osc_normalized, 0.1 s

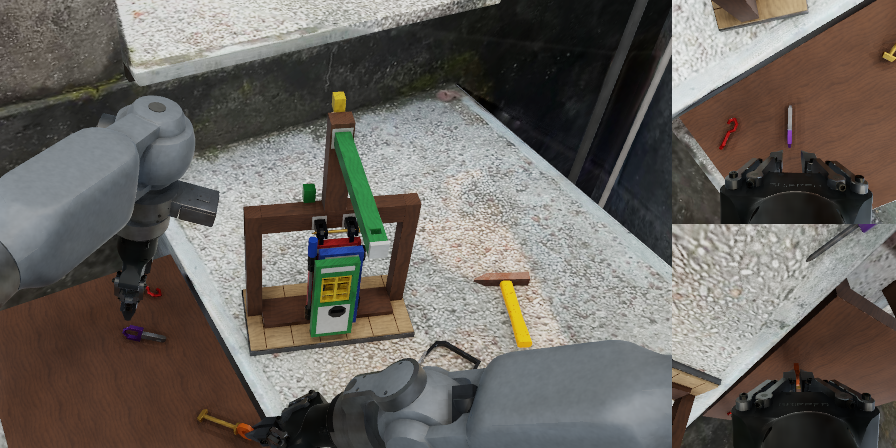R 481 21 28, 34 62 -71, -87 50 1, 6. L 650 192 76, 2 19 -98, -100 7 -1, 22. Camera 2 3 869, 71 -10 -69, -7 -100 7

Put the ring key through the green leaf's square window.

[0.005, -0.016, 0.073, 0.011, -0.005, -0.034, 1.00, 0.000, 0.000, 0.000, 0.000, 0.000, 0.000, 0.57]
